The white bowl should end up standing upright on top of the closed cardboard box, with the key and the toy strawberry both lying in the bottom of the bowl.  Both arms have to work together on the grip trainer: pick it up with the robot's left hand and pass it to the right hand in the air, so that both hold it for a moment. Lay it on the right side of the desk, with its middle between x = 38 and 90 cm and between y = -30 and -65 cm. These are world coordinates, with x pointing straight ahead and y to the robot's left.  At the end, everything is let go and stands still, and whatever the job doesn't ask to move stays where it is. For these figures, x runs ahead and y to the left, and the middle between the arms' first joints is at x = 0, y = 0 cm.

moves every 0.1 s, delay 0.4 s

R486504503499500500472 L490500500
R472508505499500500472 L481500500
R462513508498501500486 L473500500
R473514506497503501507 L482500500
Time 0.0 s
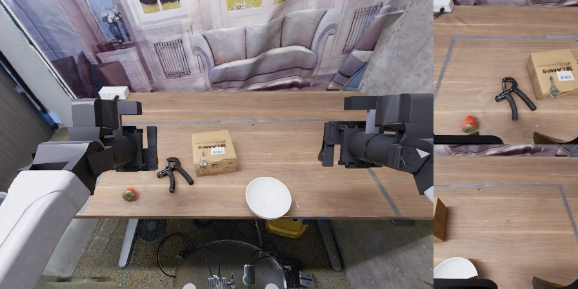C547 R569605334501565576600500499074 L443608335501567574600499499074

R475517506496505500500 L484500500500504500500
R472516508497506500500 L482500501500504500500
R463517509497505500500 L475501501499503500500
R474514508498505500500 L483503501499504500500
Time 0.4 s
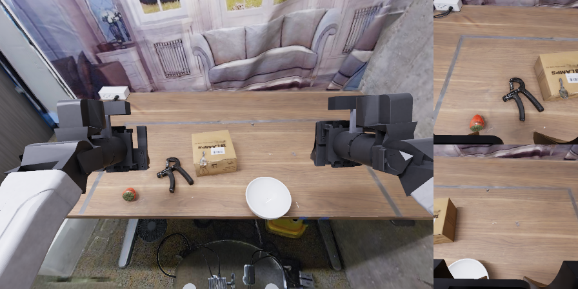C547 R558607336498565576600500502045 L435608335499567574600498503074

R475511508499506500500 L493505501498505500500
R472510509499506500500 L501507501498505499500
R462513510498505500500 L502507501498503499500
R472513508498504501500 L500507501497502499500
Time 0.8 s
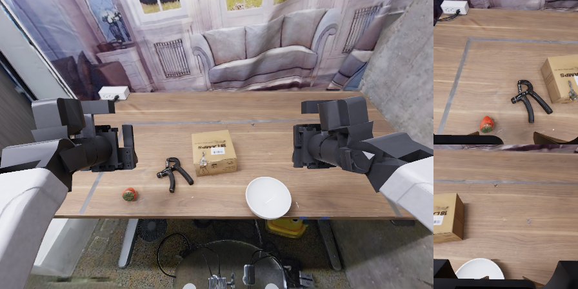C547 R548611338499567574600499502044 L428606335498566575600499504074

R473513508499505501500 L500507500497502499500
R470512509499505500500 L500507501497502500500
R461513510499504500500 L500506500
R471513507498503500500 L499506500
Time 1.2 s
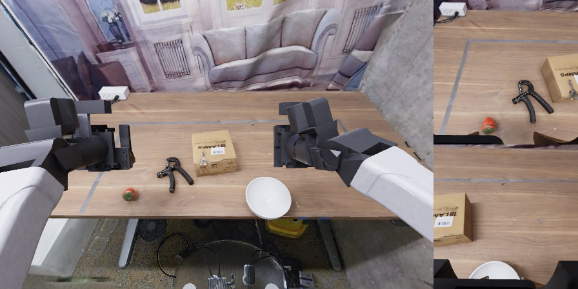C547 R536615340500568573600499501044 L428606335500565576600499501074

R473514507498504500500 L499506500
R470514508498504500500 L499506500
R461516508498503500500 L499506500
R471517504497503499500 L500506500
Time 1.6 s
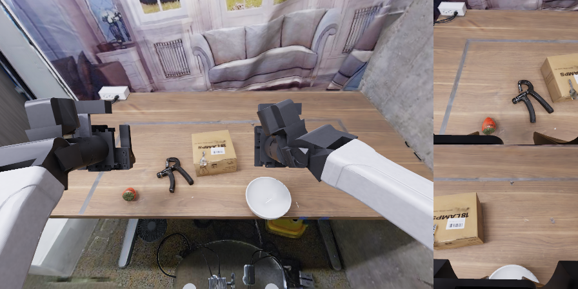C547 R526617342500569573600499500044 L428606335500566575600499501074

R472517504497504499500 L500505500
R469516506498504499500 L500503500
R461517508498503500500
R470517504498503499500
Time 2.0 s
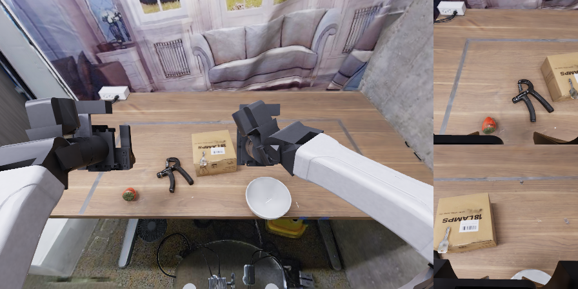C547 R515620345500569572600500500044 L428607335501567575600499500074

R471518504497503499500
R469517506498503499500
R463518508498503499500
R470519504498502499500
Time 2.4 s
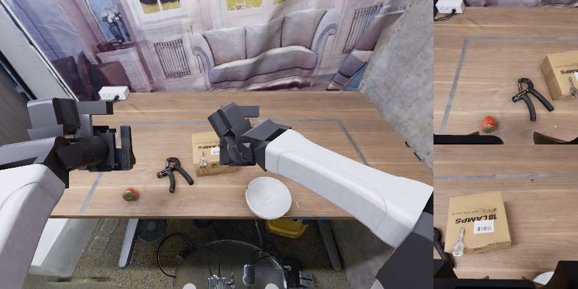C547 R503623347501571571600500498044 L428607335501567574600499500074

R474519503498502499500
R479516503498503499500
R480514504498503499500
R482515502498502498500
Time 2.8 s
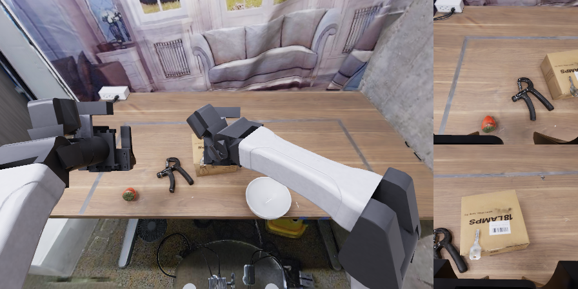C547 R494626350502571570600500498044 L428608335501567574600499499074

R485516501
R487516500
R489515500
R490515500
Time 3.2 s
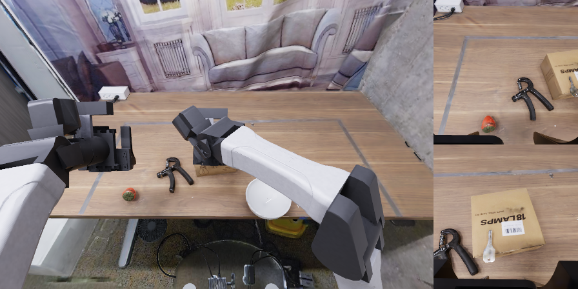C547 R487627351502572570600501496044 L428608335501567574600499499074

R490515500498501498500
R490516499498501498500
R493516498498501498500
R495515497498501498500
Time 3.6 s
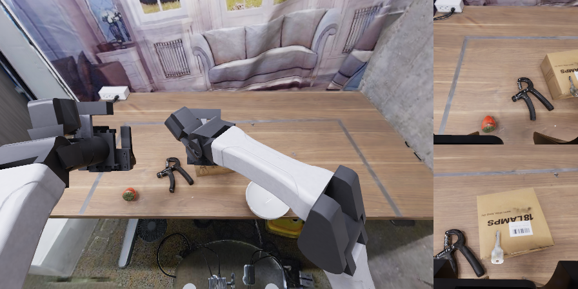C547 R484628352502572570600501496044 L428608335501567574600499499074

R498514497498501497500
R498514498498501497500
R498514498498501497500
R498515498498501497500
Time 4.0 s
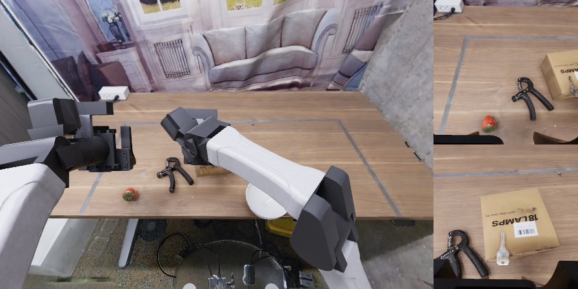C547 R482629352502572569600501496044 L428608335501567574600499499074

R498515497498501497500
R498514497498500497500
R498514497498500498500
R498514497498500498500
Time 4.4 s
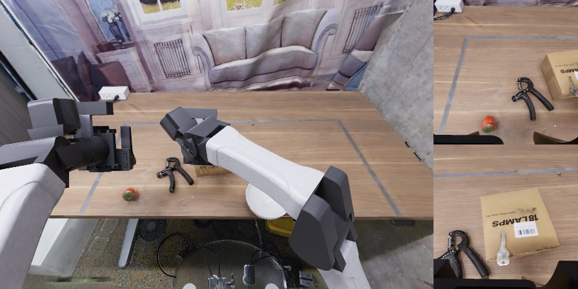C547 R482628353503572570600501495044 L428608335501567574600499499074

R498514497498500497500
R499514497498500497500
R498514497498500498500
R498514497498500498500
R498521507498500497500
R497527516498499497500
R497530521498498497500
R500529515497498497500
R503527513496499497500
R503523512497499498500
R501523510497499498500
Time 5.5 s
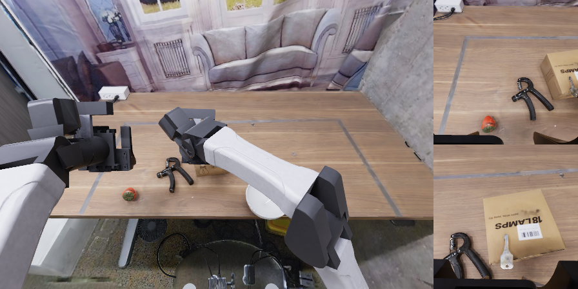C547 R479632356502571570600501496044 L428608335501567574600499499074

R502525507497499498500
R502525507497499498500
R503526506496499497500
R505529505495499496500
